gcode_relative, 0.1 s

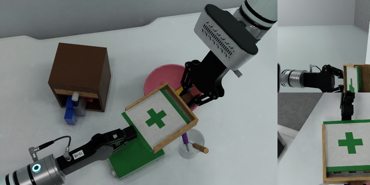R 347 -145 211, -20 45 -87, 91 41 0, 18. L 291 -18 225, 29 -96 0, 1 0 -100, 12. Camera 96 1 806, 42 -8 -90, -18 -98 0

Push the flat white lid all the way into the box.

T1 G91 G1 X0.0 Y0.0 Z0.0 A0.0 B0.0 C0.0 S0.0
T2 G91 G1 X1.3 Y-2.9 Z0.2 A0.0 B0.0 C0.0 S12.0
